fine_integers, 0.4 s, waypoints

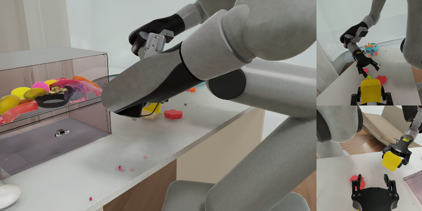R 197 -26 104, -48 74 -47, 73 64 26, 69. L 202 82 119, 4 -96 -26, -98 1 -19, 58. Camera -4 907 380, 21 -92 -33, -97 -22 0
19684,-2565,10425,-7364,-20345,-7840,6922,20155,8245,11867,13231,-15464,12279,5802

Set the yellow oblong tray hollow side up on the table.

17773,-3612,7583,-3402,-24031,-6302,6940,20857,11044,8566,13578,-20004,9413,4478
